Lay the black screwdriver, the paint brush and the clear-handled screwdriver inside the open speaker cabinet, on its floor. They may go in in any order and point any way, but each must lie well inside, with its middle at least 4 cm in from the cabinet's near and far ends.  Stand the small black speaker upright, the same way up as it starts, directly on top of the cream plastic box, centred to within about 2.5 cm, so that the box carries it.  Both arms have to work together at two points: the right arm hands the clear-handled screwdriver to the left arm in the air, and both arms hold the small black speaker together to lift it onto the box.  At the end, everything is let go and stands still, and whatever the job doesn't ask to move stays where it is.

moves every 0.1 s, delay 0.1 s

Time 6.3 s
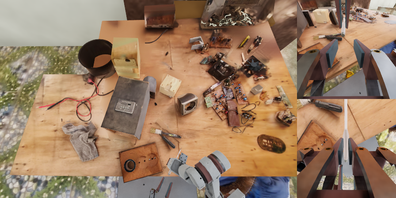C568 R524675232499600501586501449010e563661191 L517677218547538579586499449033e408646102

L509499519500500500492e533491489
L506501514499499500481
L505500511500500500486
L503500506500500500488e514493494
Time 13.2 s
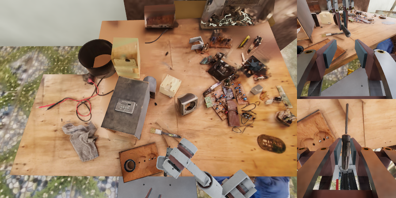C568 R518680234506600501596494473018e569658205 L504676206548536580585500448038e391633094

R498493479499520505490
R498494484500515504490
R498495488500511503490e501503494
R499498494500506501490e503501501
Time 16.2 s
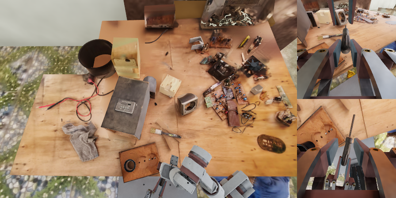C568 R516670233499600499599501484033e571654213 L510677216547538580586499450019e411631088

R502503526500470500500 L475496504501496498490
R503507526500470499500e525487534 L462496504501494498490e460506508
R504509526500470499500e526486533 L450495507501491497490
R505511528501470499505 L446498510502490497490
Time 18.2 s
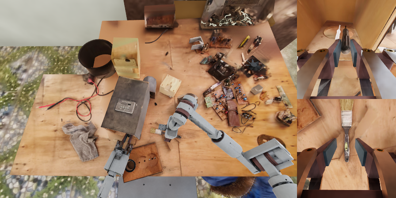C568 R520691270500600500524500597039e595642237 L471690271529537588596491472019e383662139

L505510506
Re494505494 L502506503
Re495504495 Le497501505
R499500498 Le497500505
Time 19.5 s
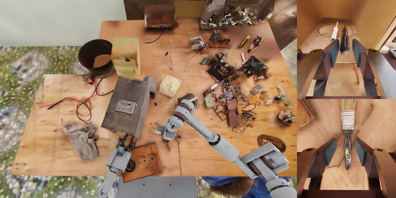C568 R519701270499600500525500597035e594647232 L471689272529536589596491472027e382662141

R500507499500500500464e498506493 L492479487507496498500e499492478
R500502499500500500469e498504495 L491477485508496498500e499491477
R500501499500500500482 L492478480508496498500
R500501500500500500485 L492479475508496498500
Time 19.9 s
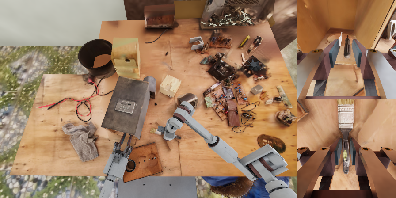C568 R520703270500600501525499597017e594648231 L468679265524523594597491477027e381658131

R500500500500500500485 L497480462508498499500
R500500500500500500485 L501481451508499500500
R499491496500505500490 L507490443503502501500e476480482
R499481491500510500490 L512498440500504502500e476479484
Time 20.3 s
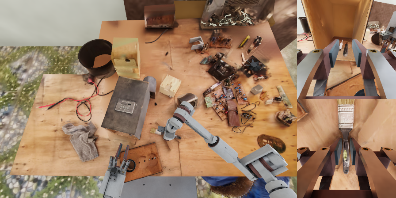C568 R521701269501600500531500595017e593648230 L468672244524515596597492477027e376650120

R496480484500518501490 L517503441498506503500
R495483478501525501490 L520506442496507504500
R494486474501527500490 L522508443494508504505
R494487474500527500490 L525509444494509504505
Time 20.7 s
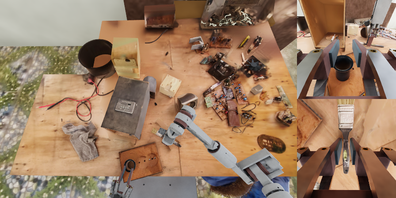C568 R519695261501600501560499580017e589651226 L475673223531520593595495469028e371643113

R494488474500527501490 L530509448493509505506
R494489473500528501490 L535509451492510506500e516477465
R494489473500527500490 L537505464493509505505e526479463
R494488473500527500490 L537503477493508504500
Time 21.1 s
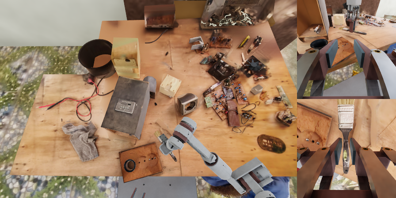C568 R517689249501600501590498543017e581656215 L492678201544534583588500453035e377635102

R494488473500528501490 L531500492495506502500
R494488473500528501490 L523497502497503501500
R494487473500527501490 L511497503e523489482
R494487473500527501490 L502498502e514488485
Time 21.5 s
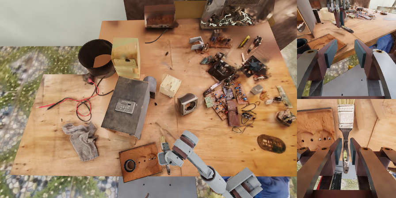C568 R515684238501600501600499502017e573659206 L500677200548538579586500448036e385632094

R495487473499528501490e485503481 L498501501
R495487473499528501490e486502483
R496489477500524501490
R495490478500521501490 Le506493493
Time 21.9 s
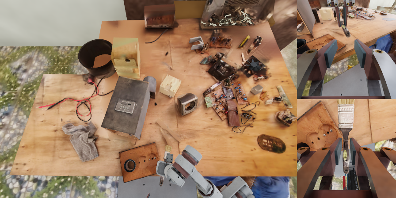C568 R514679227500600500593500463017e567660198 L500677200548538579586500448036e388629091

R496492483500516500490 Le507491491
R497494488500512501490e496500496
R499497494500506501490e501500502
hold
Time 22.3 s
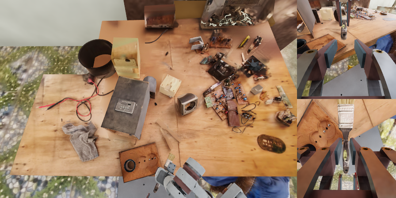C568 R512677223499600500586501449017e564660195 L500677200547538579586500449036e389628090

hold
hold
hold
hold
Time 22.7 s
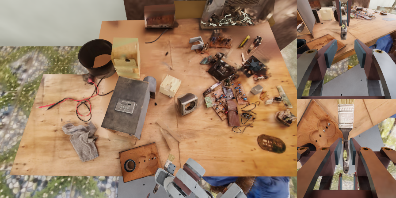C568 R512677223499600500586501449017e564660195 L500677200547538579586500449036e391628090

hold
L504500508
L509500516
L510500519
L509500519
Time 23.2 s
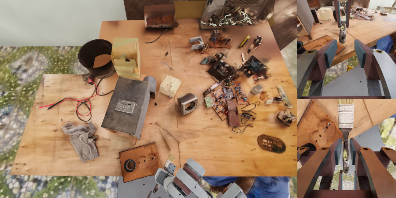C568 R512677223499600500586501449017e564660195 L504677205548539579586499448036e397629089

L507500515500500500486
L505499511500499500486
L503499506500499500469
L501500503500500500478
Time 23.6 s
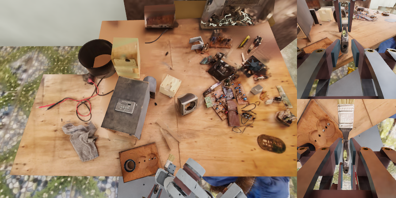C568 R512677223499600500587500450017e564660195 L505677210547538580586500450017e403629088

L500500500500500500485
L500500500500500500485
L501500500500500500485
hold
R500500500500501500515
R500500500500501500515
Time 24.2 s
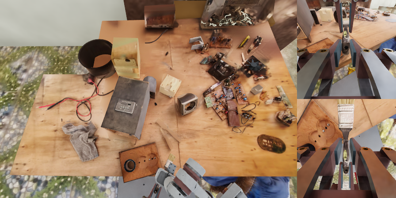C568 R513677223499600500586500449018e564660195 L505677210547539580586500449017e404629088

R500499500500500500513
Re505498511
R500489507501496498500e502492524
R502479516502492497500
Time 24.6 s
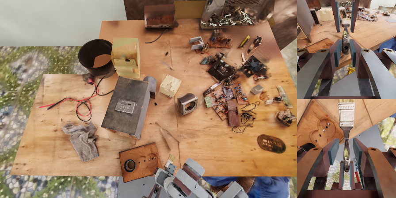C568 R513675224501600501587500451030e564658200 L505677210547539580586500450017e404629088

R501479534505484496500
R502484550507476494500
R502491559509474493500 L488502502501495500490
R501496561510473493500e525474554 L475503503502490500490
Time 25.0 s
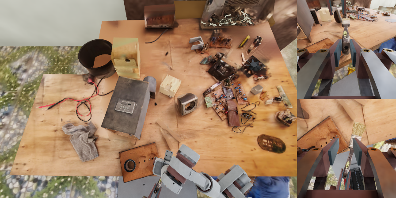C568 R513668245506599513599495487030e569649220 L501677211542538583589499455017e401630088

R500500563511473494500e530475549 L459503505502487501490
R500502566511474495500 L446503509501484501490e482497501
R500505564511475497500 L442502513500484501490
R499506564511476498500 L441500517500485500490
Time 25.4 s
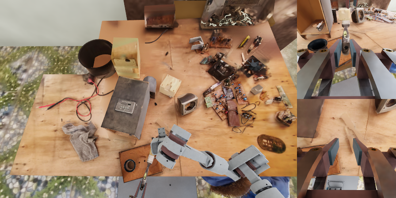C568 R511669273502595533596488526030e581641234 L479678216522537590597501476017e395631091

R499507563510476498500 L446498525501487499490e484506509
R498508563510475499500e530497509 L452497532503490500490e485515516
R499509563511475500500e531503502 L465496546507492500490
R499511560510476501500 L475497556510492501490
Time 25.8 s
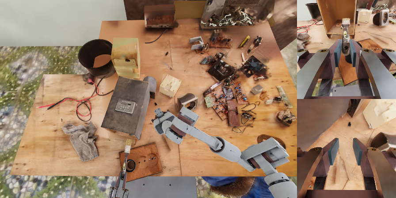C568 R509673300488587547578479559030e594639240 L461677232508531595600502491017e392638099

R500513554509478502500 L487498563510495501490e505546545
R501514548507481502500 L496501564509498501490e500547554
R501516534504488502500e511508492 L500505562505503501490
R501516522502494502500e500512489 L500511559500506501490
